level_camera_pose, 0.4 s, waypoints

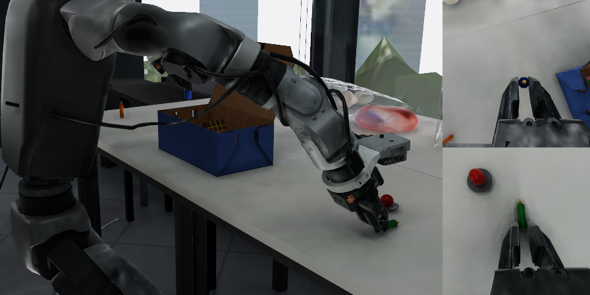R 215 313 727, 51 82 27, 44 1 -90, 11. L -76 223 1299, 59 79 17, 27 1 -96, 13. Camera 326, 0 27 96, 100 0 0
R554578432551582527544501410011 L481556575559579517527501404013

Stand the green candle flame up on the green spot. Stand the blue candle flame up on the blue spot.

R554578432551582527544501410000 L486548548561579487480500402000
